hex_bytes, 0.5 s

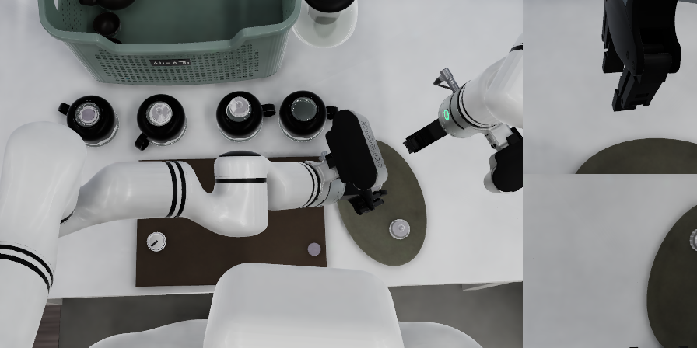R 235 890 278, -6 99 12, -85 1 -52, 33. L 168 946 224, 59 78 21, 32 1 -95, 29. Camera 1014, 0 97 24, 100 0 0

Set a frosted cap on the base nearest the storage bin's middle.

8008008008008008006A862B6AD6228AE83F7569C3
